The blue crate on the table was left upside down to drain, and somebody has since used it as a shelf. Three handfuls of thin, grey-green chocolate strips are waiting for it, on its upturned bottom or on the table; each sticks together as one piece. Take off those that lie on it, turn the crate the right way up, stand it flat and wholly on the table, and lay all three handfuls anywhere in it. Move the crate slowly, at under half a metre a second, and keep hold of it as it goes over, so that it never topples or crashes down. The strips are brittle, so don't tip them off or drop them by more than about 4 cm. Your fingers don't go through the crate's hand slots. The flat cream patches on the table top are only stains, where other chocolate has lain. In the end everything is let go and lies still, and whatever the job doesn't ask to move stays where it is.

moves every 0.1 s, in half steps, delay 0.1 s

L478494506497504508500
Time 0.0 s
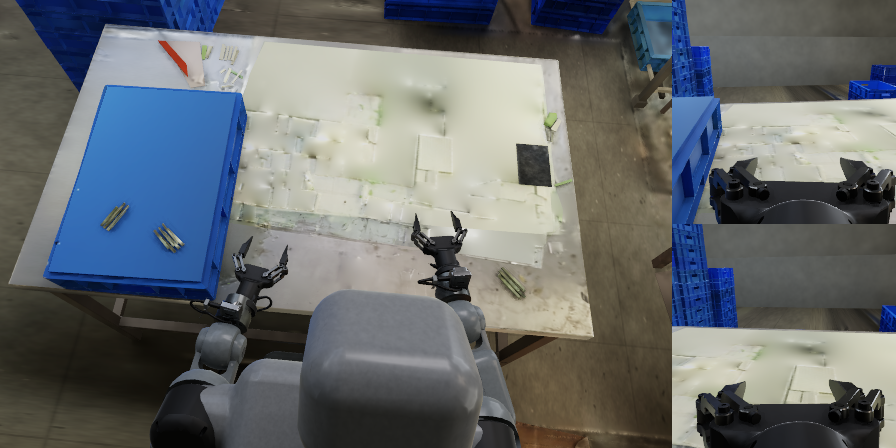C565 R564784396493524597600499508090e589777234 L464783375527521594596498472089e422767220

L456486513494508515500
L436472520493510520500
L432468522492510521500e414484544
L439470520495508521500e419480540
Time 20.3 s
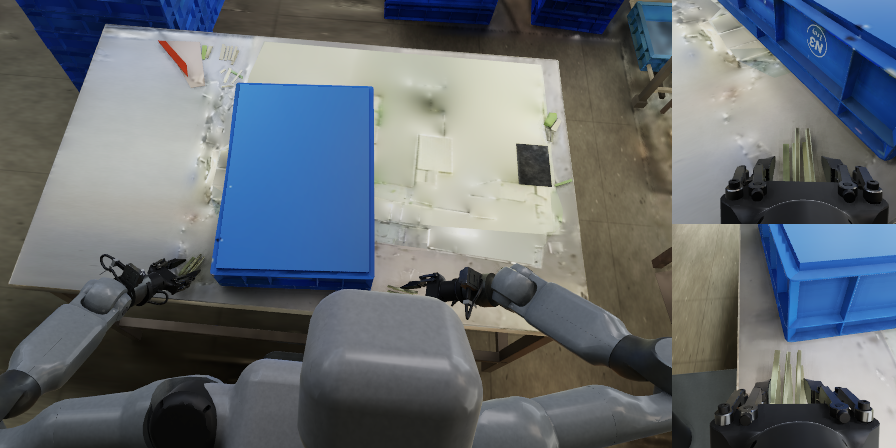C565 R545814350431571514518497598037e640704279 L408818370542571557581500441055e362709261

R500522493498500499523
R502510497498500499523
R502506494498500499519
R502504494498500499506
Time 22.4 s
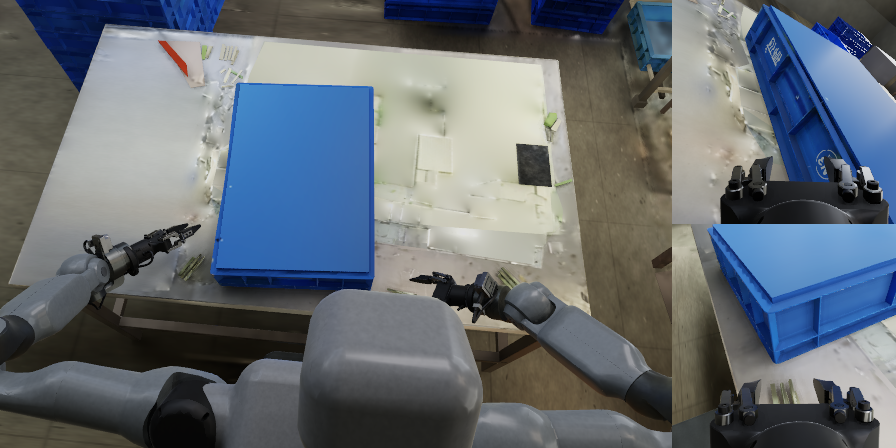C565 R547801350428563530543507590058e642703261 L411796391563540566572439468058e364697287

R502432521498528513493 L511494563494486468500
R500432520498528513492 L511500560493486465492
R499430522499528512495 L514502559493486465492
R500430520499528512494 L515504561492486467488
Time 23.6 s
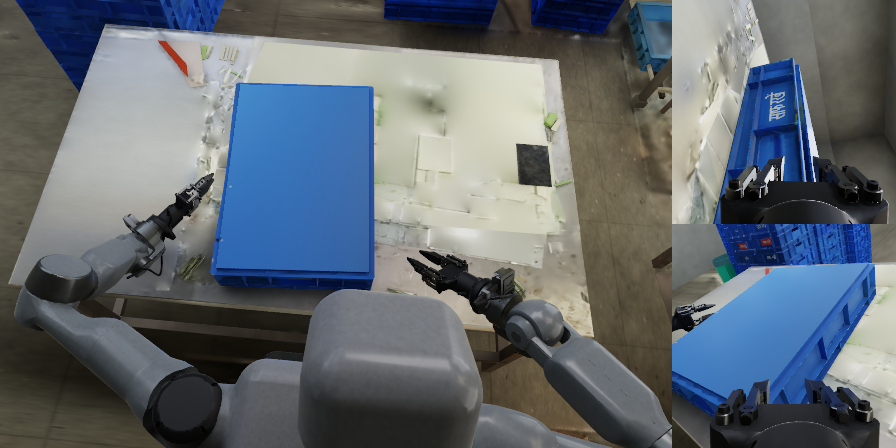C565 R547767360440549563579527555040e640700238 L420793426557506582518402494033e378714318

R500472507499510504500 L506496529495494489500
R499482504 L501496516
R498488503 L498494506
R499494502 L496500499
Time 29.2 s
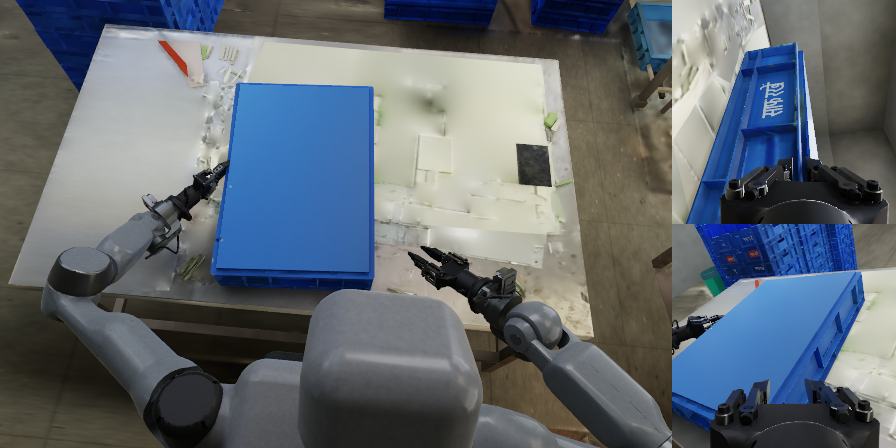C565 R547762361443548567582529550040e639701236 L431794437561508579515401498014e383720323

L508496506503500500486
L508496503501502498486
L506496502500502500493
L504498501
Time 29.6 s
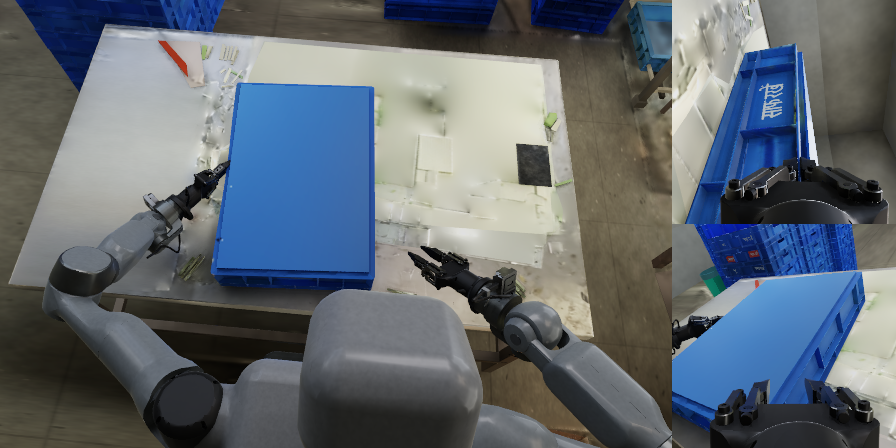C565 R547762361443548567582529550040e639701236 L432793438561507579515401498005e384720324

L504498501
L504498501
L504498501
L504498501
L504498501
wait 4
R490486510499504502500 L502490501
R479472519498508503500 L503482500
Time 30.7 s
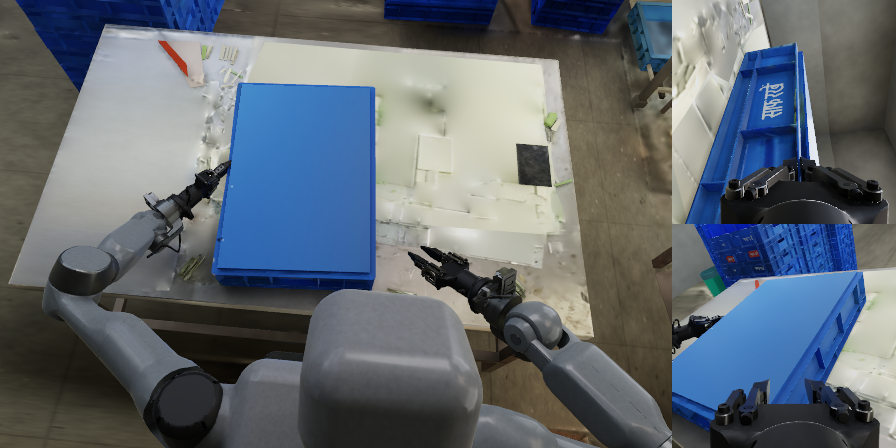C565 R547762361443548567582530549040e639701237 L432793438562508578515401498005e383719323

R464458526500506503500 L503458502502500504496
R461454526502506504500 L502440504503500507496
R465458524502506504500 L497422510503498507496
R468462521500504503500 L489416515501498508496
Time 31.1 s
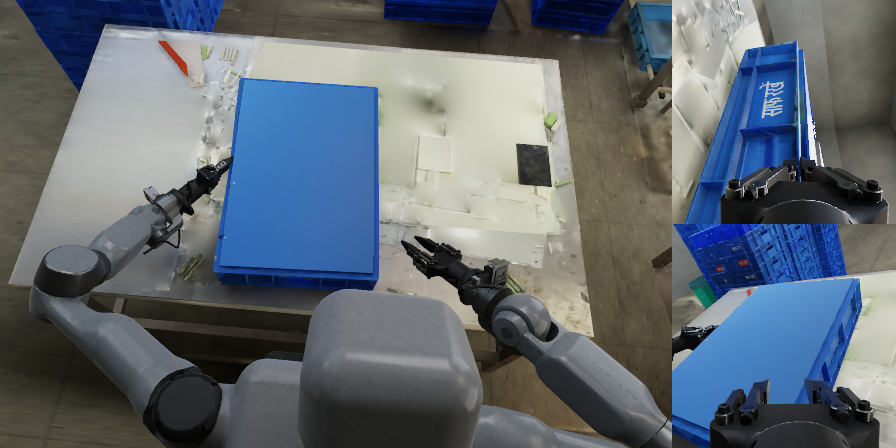C565 R542756366446547570584533543040e641702243 L435787438562511577520402498005e380714321

R473468517500504503500 L487422518504498508496
R474468518 L483420520504498508496
R474468518502504501500 L480422520503498512497
R476468520502504501500 L476420522503498512497e477478466
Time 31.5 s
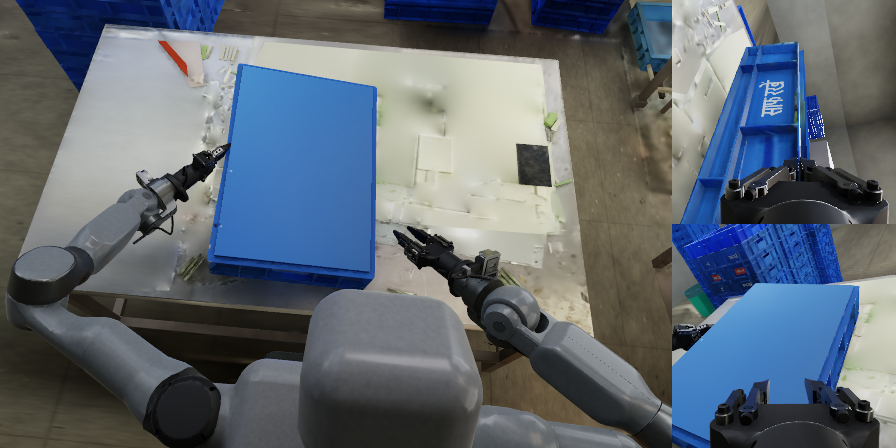C565 R538751369448547572585535539040e642702251 L434774440562516577527404498004e376706316

R470468518500504503500 L474420526505498514497e479484468
R473466520500506503500 L472416529504498515497
R473468517 L473416530505496514497
R473468517503504502495 L474414533505496516497
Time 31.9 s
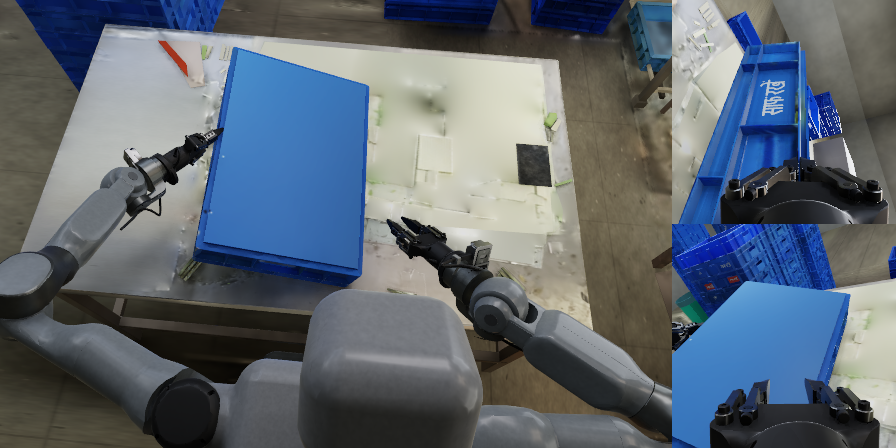C565 R533746373451546574586536535040e642702260 L431761444560524576539408498004e373701312

R473466520502506504495 L475416531505498521497
R471470516500504503500 L478418531506498519497
R471466519500504503500 L483418530506498522497
R470462520500504503500 L492416531506498526497
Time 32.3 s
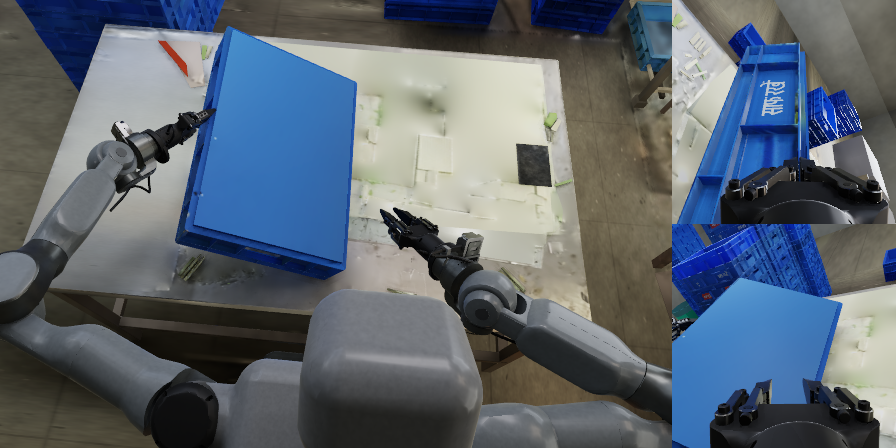C565 R529740376453545576587539531035e642701269 L428749448556532577553415497004e372696310

R474468518502504501500 L498424526506498519497
R474466518502504501500 L512426524506498519497e504484505
R472464522500506503500 L522430521504498525497
R476468520e488502551 L527434517505500516497
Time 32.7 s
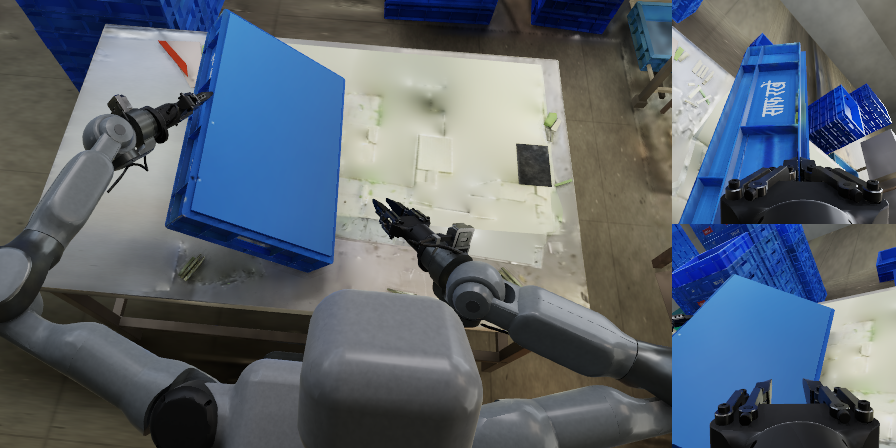C565 R525735379456545577588540527035e640699279 L430738452549541577567426497004e373691311

R475472517502502501500e485504548 L538442513507500515497
R477476518499506502500 L540454509503498520497
R474472518500506503500 L554450507504500518497
R471468516500504503500 L561454505504500518497
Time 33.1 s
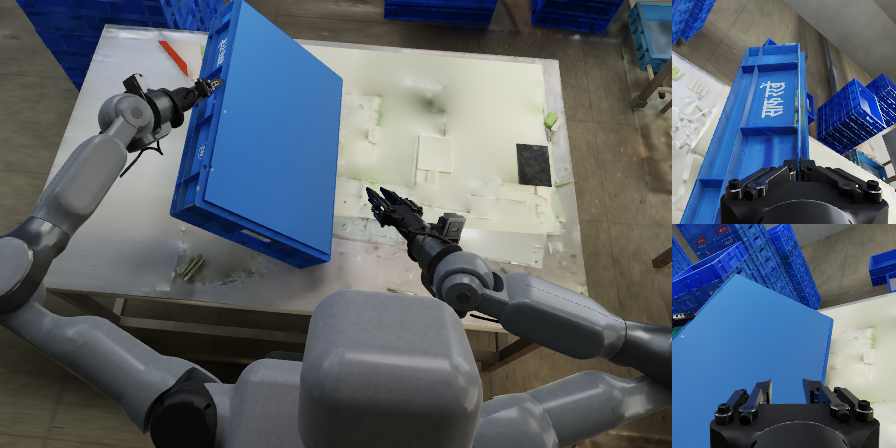C565 R521730383458544579588542523035e637699289 L439730453543547577577437495004e376687315

R473468517500504503500 L560462502503500517497
R474466518500504503500 L562464503501500516497
R474468518500504503500 L562470500499500514497
R473466520500506503500 L564474500497502515497
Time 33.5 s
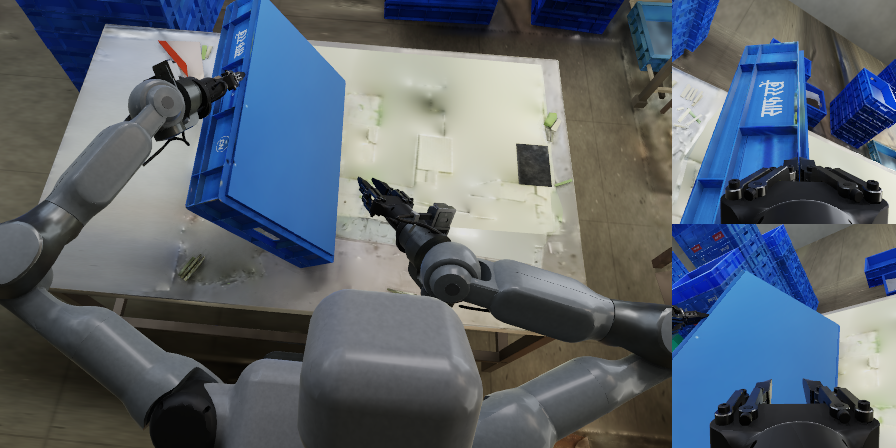C565 R517725386460544580588544519035e633696298 L452724453537552577585447494004e381681320

R474468518 L562478500497502515497
R473468517502504501500 L563482501495502514497
R476468520500506503500 L562488500493502513498
R471470516500504503500 L559490501495502511498
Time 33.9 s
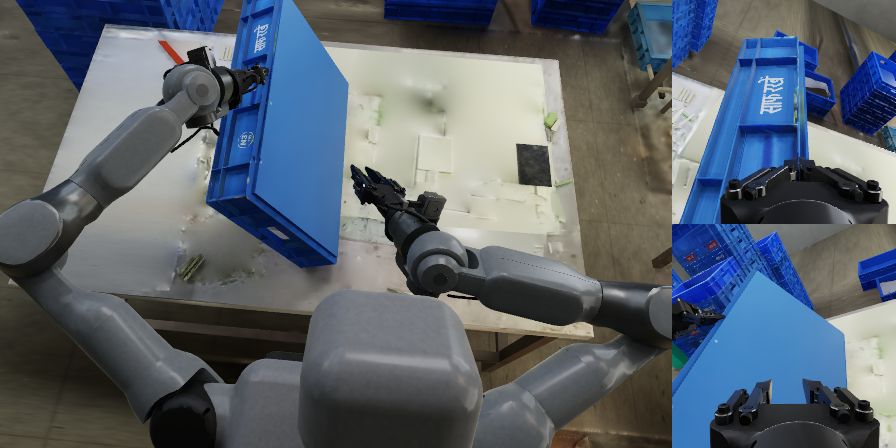C565 R513720390463544582588545515035e628693306 L466720453534558574590457494003e389675327

R473470517500506503500 L556494501493502510498
R473472517500506503500e465494544 L562498500491502509498
R471472516500504503500e468494541 L563500501491502509498
R471478516500504503500 L562504500491502509498
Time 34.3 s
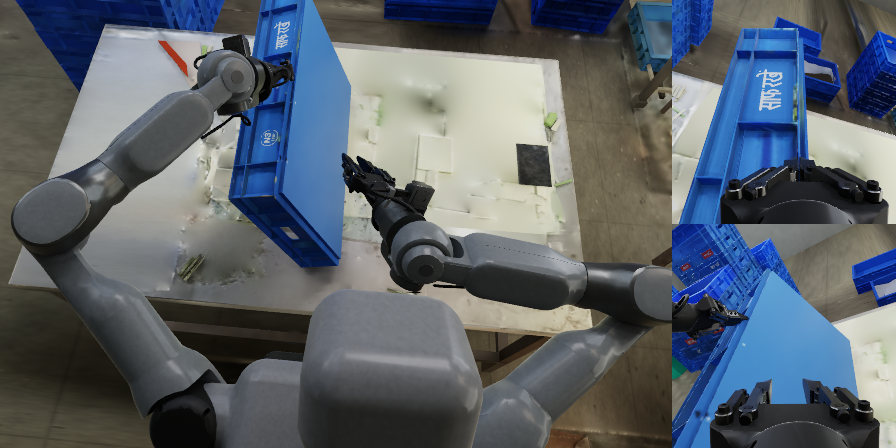C565 R508715393466543584588547511035e623691314 L480719452531564570593463493004e399669333

R468482516499506502500 L562506500491500506497
R469482515500506503500 L559508501492500504497e547510534
R464482516500504503500 L560512502492500504497e544522535
R463482517500506503500 L565516503493500503497
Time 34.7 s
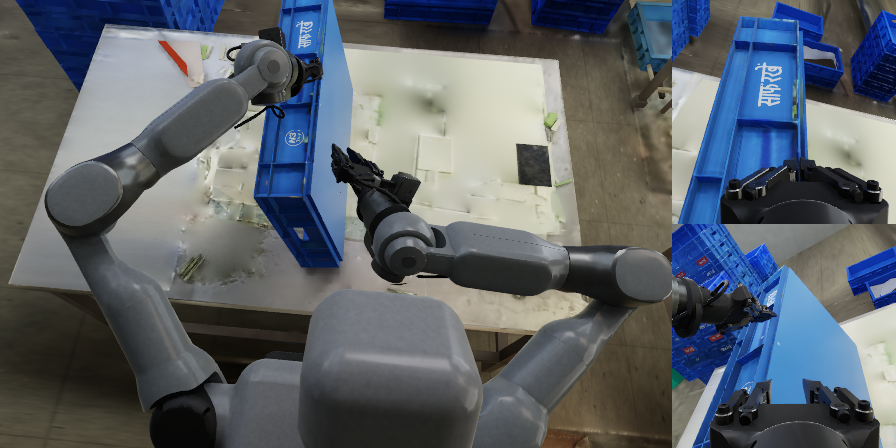C565 R503712396469543585587549507035e616689321 L493719451528569566595468493004e409667340

R469484515 L548516502
R462490515499504502500 L533516502
R459496519498508503500e446466533 L532516504497498500496e524530522
R466496513e460464521 L522514504e515538521
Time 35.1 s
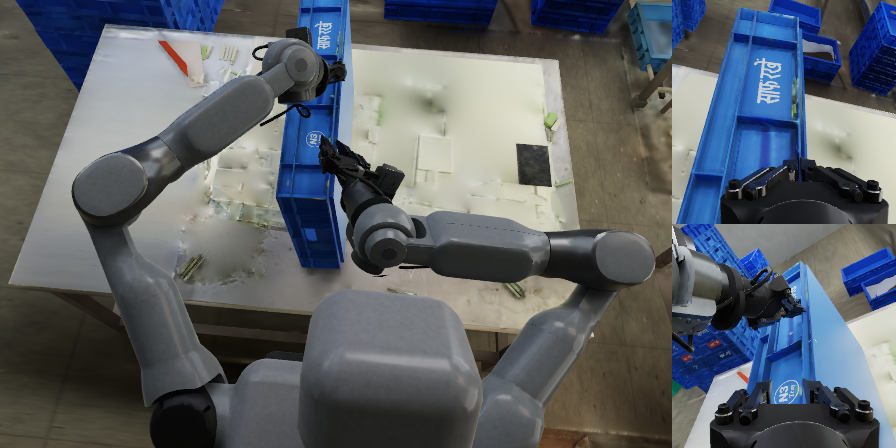C565 R497710400472543586586551502035e608686327 L504720451528571565595470493005e417669344

R471498509501504498500 L509512504
R472498512502506501500 L499510504
R465500511499504502500 L499512504
R478500506e474474508 L496510505e499528509
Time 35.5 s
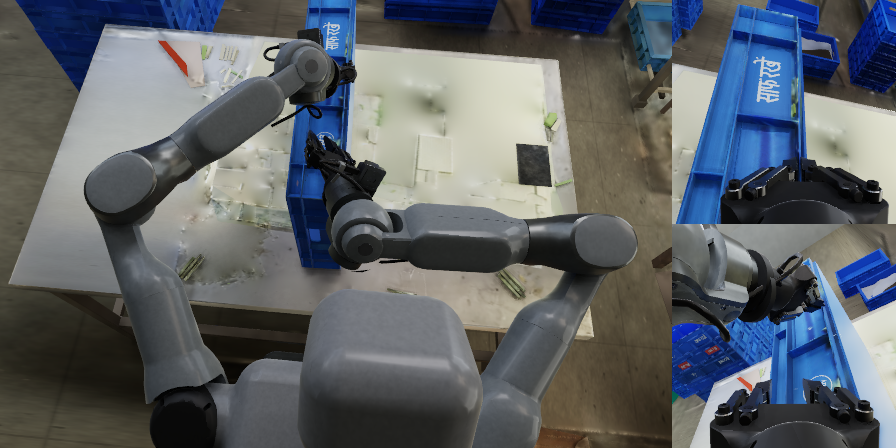C565 R491710402475543587585552499035e601681332 L508721450528571564595470492006e419673347

R484500505500502500500e479472505 L492510504e496534509
R485496507 L489510505
R483500507500502500500 L489508505
R485500507 L489508505
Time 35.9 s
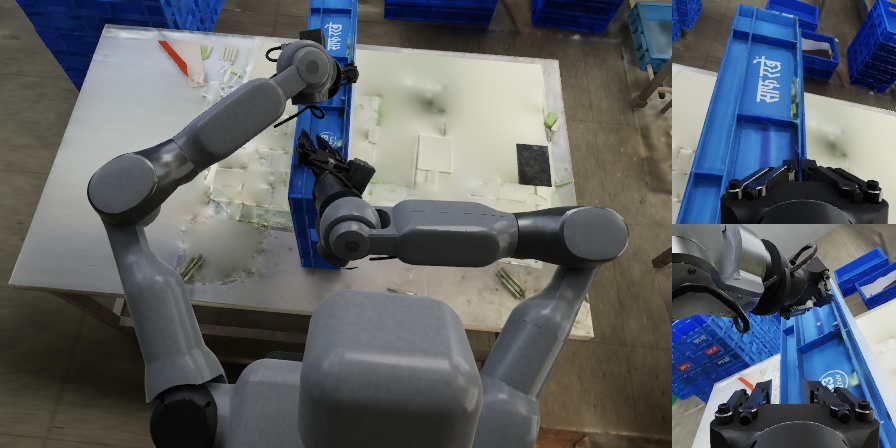C565 R488711404475543587585553498035e597678333 L509721450528571564595470492006e419676348

R485500507500504500500 L489508505
R484502505e476480505 L489508505e496524505
R486502502e483480503 L490508503e498526506
R494496501 L493508503
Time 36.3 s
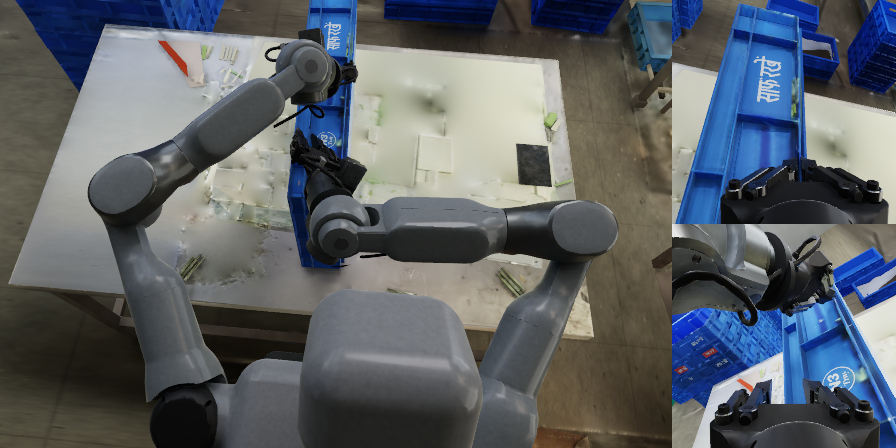C565 R485712405477543587585553496035e593677335 L509721451528571564595469493006e419678348

R499496502 L494508501
L494508501
L494508501
L494508501
L494508501
L494508501
L494508501
L494508501
L494508501
L494508501
L494508501
L494508501
R492512504500502503500 L494508501
R486522509 L494508501
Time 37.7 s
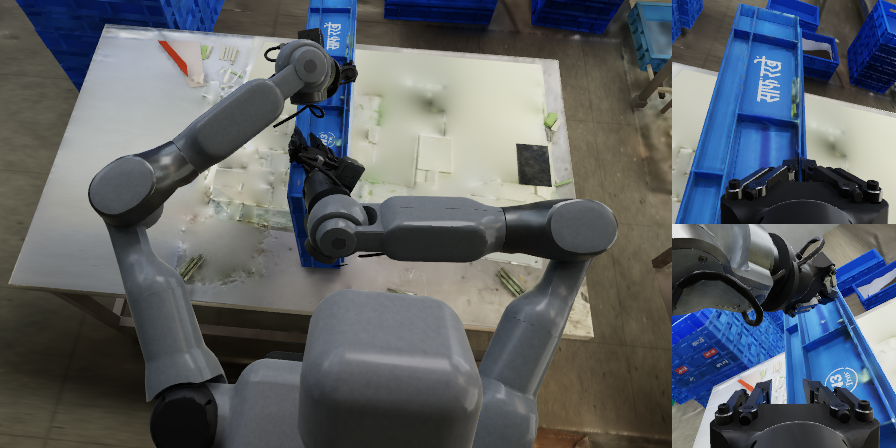C565 R485711405477543587585553496035e592676335 L509721451528571564595469493006e419679348

R481536513 L494508501
R482536514 L494508501
R486530509 L494508501
R491524506498502499490 L494508501
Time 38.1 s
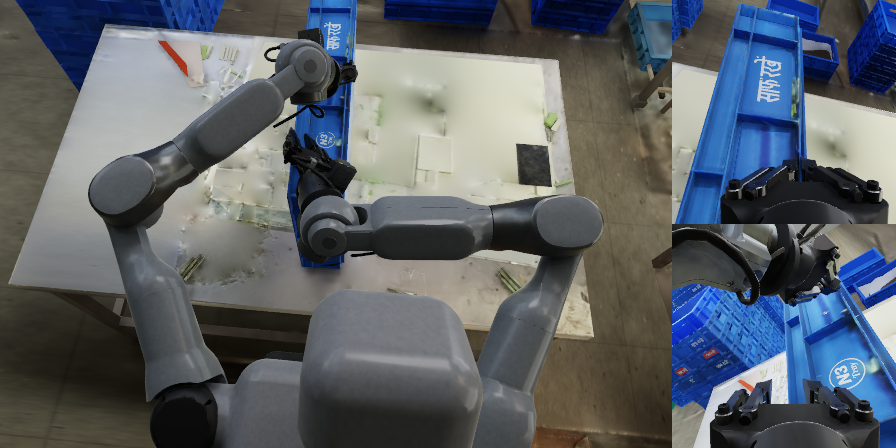C565 R482716408477542588584554496035e589678337 L509721451528571564595469493006e419679348

R492522504498502499490 L494508501
R495520504500500500492 L494508501
R498516503 L494508501
R499516502500500500495 L494508501
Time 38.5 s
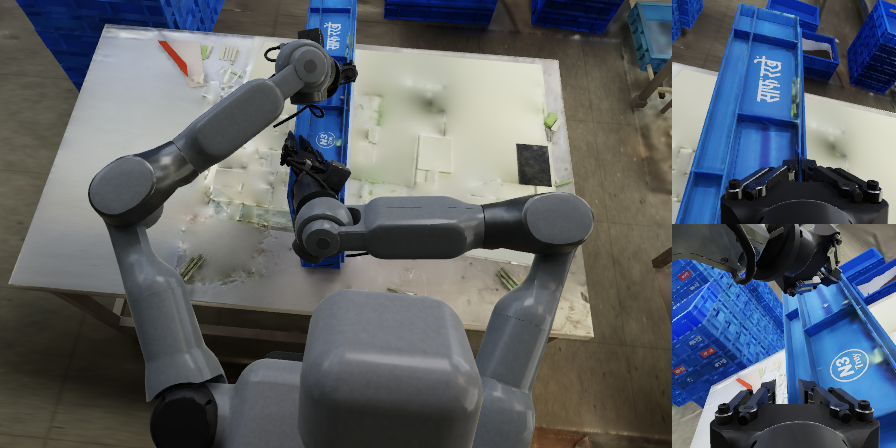C565 R480720409478543588584553495025e587679338 L509721451528571564595469493006e419679348

R498516503 L494508501
R496516502e497524508 L494508501
R498512499e498522506 L494508501
R500512497 L494508501
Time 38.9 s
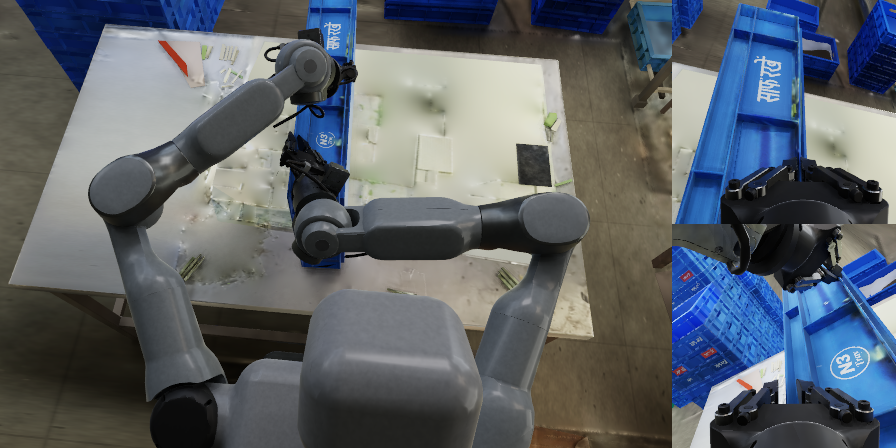C565 R480721409478541588584554496021e586681339 L509721451528571564595469493006e419679348

R501514498497500500480 L494508501
R500516497497500500480 L494508501
R500512497497500500488 L494508501
R498510496498500499490 L494508501
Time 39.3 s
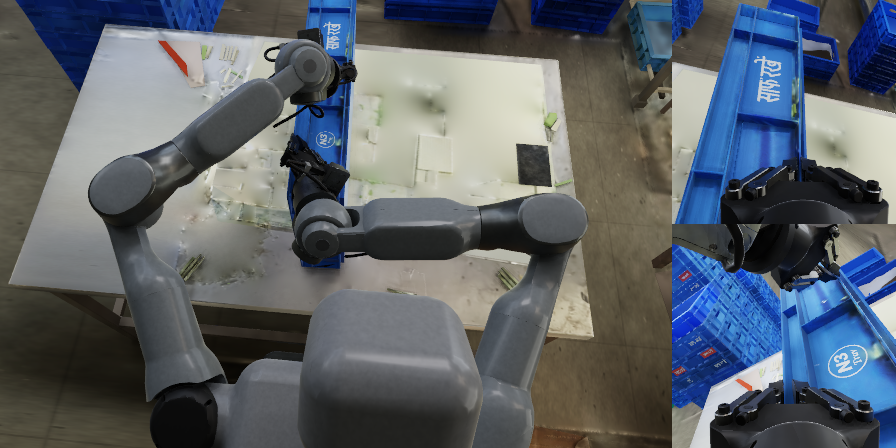C565 R480722409478542588584554496012e586682339 L509721451528571565595469493006e419679348

R498510496498500499490 L496506499
R498510496498500499490 L496506499
R498510496 L497508500
R498510496 L497508500
R498510496 L497508500
R500510497 L497508500
R500510497 L497508500
R500510497 L497508500
R500508497 L497508500
R500508497 L497508500
R500508497 L497508500
R500508497 L497508500497500500523
R500508497 L497508500497500500523
R500508497 L497506500499500502519
R500508497 L498510496499500502507
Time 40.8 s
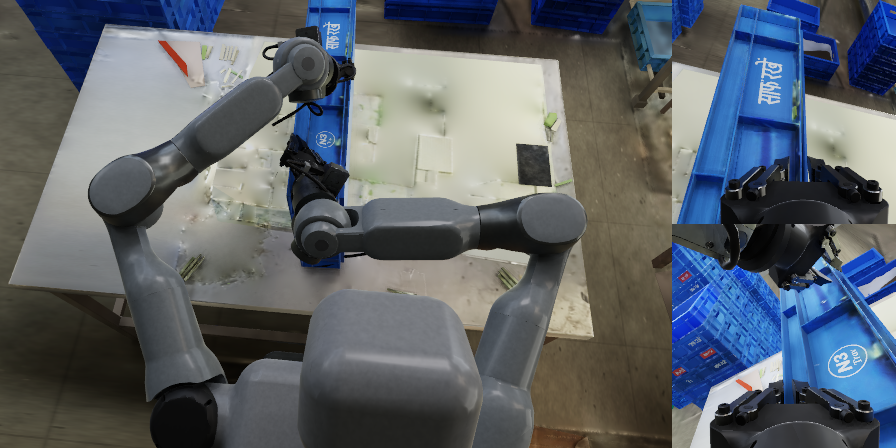C565 R480722410478542588584554495012e586682339 L508720452529571565595468493023e419679348

R500508497 L498512496
R500508497 L498512496
R500508497 L499512494
R500508497 L491492486
R500508497 L480470476499502504500
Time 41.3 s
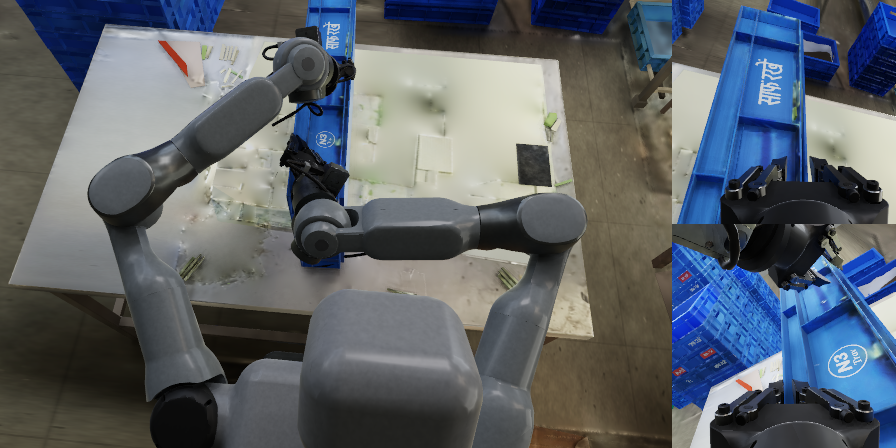C565 R480722410478542588584554495012e586682339 L507720451528571565595468494026e418679348

R500508497 L469454468502504504500
R500508497 L465440467506504502500
R501508498 L470446470507504500500
R507506497 L469458468509506501500
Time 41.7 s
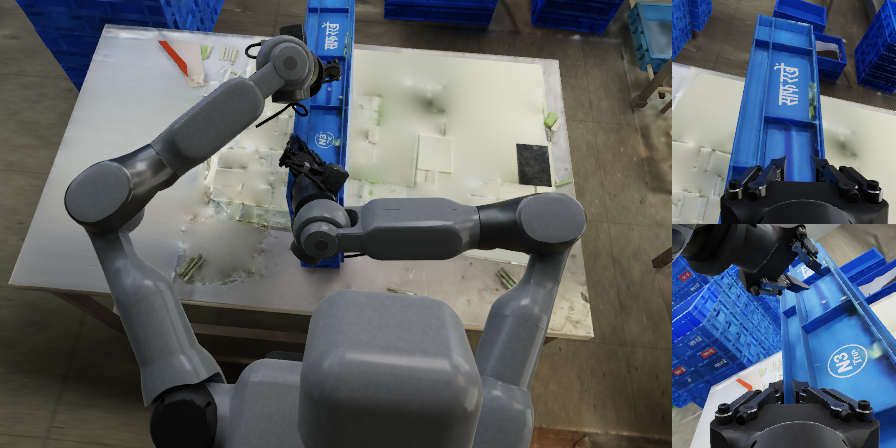C565 R479722409478542588584554496012e586682339 L499715446526572565596471494028e411677344

R512504497 L458468462509506501500e444508469
R517502497e518514496 L447468461509506501500e437510464
R530500497e531518491 L451478462509508504500
R540496497498500503490 L450488464509508504500
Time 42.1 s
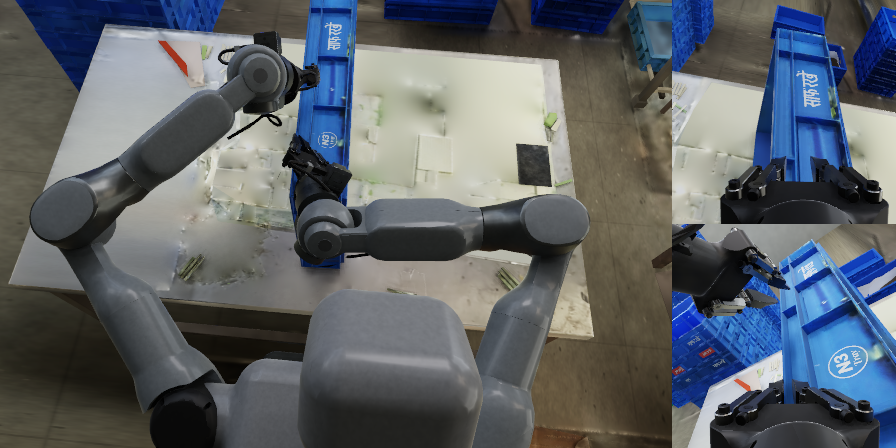C565 R482722409478542588585553496012e588683339 L487711440526569568596474490028e400678338

R544492497 L448490462510508503500
R528492498 L469490475509504501500
R541490498500502503490 L472494474506506502500e464494464
R558488498501502506491 L461498469508508503500e455496453
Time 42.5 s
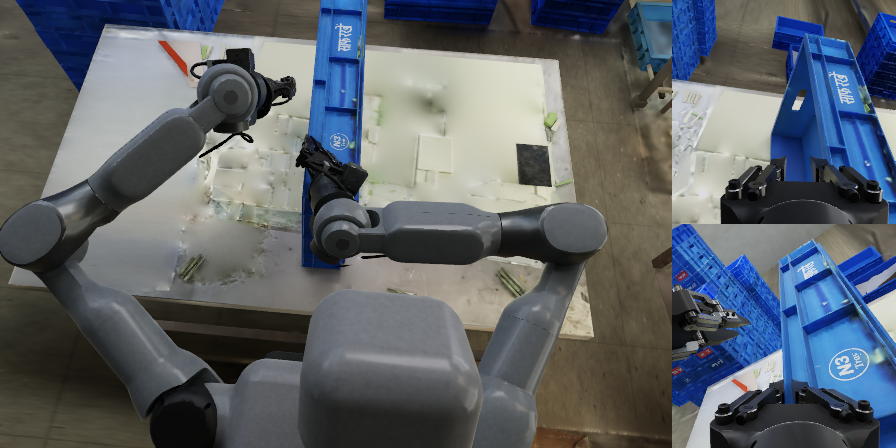C565 R488721409477543587584554496011e596685336 L477712435526567570596477486028e389681330

R573486501 L436502469509504504500
R553490502 L469500475508504503500
R558494502499502504491e552526466 L477506474508506503500
R569496501501502506492e565536455 L467516466509508504500e462508447
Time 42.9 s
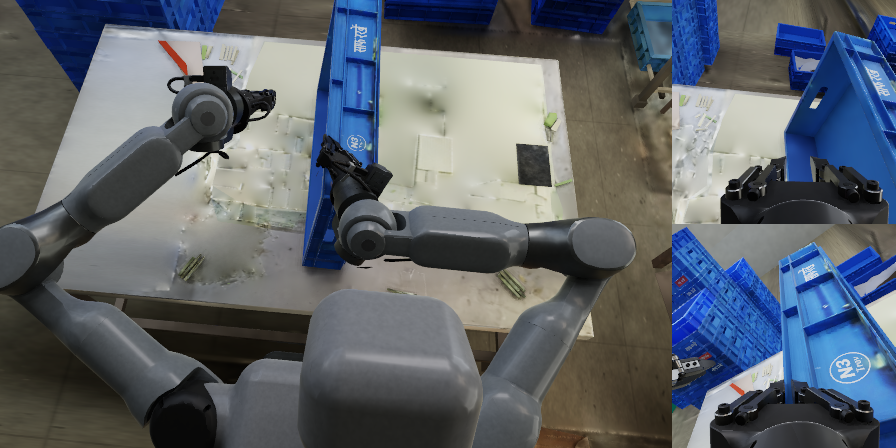C565 R497720408476542587583556496010e606687329 L467714430525564573597481484028e381682320

R584498500501504508492 L451528462508506503500e454512434
R583504498500502507492 L461530462509506504513
R582508500500502507492 L468534462510506503513
R584510500500504507492 L473542458509508504510
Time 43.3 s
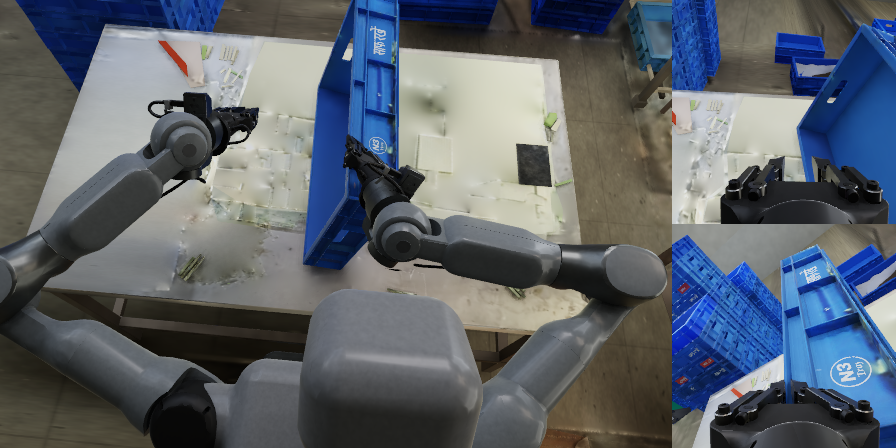C565 R510719407473540588580560497009e618693320 L456721424525560576597485480035e373686310

R559510501 L487528471505506504500
R559514501498504503493e538530451 L491526471504504501510
R561516497499500504493e543534437 L482532467509506501510e479514450
R577520496500502507493 L472550460508506503507e476522438
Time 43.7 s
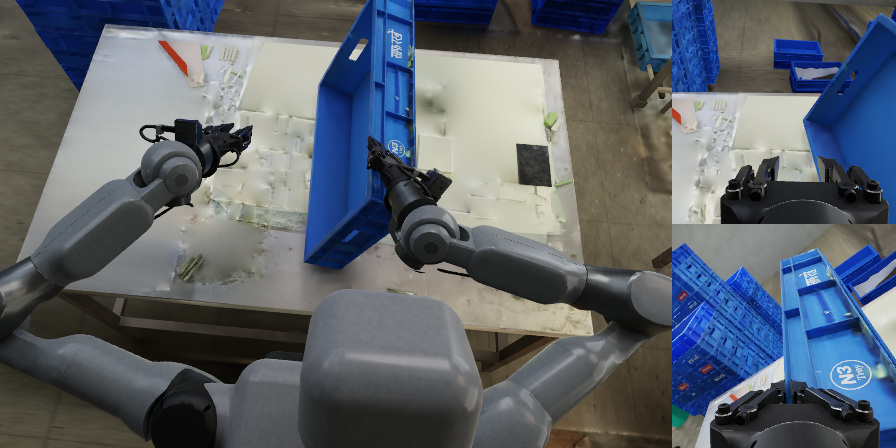C565 R521720407472539588578563497008e627698310 L451729418526558578597488477046e368692301

R558518498498504506493 L487528471506504502500
R557522497498504506494 L488524472506504502510
R558522495500500507494 L481534469508506503510
R571526495499500509494 L474548461508506503507
